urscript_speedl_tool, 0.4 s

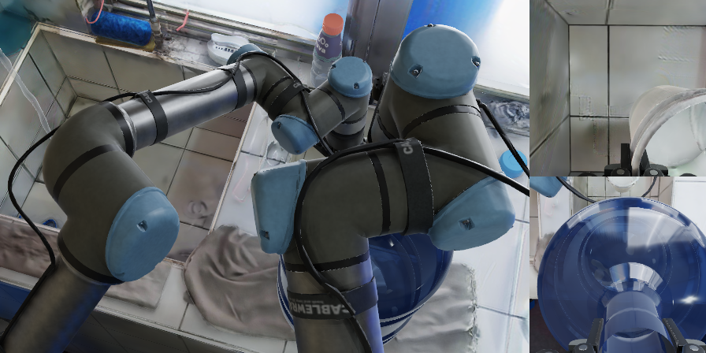R 150 793 346, 0 100 0, 97 0 -24, 51. L 165 1244 638, 7 100 -1, 97 -7 -24, 8. Camera 1452, 0 90 44, 100 0 0

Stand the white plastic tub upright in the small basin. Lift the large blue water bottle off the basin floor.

speedl(in_tool([-0.001, 0.001, -0.005, 0.00, 0.01, 0.00]), a=5) # right
rq_move(223) # right
speedl(in_tool([-0.001, -0.014, 0.168, 0.00, 0.00, 0.00]), a=5) # left
rq_move(255) # left
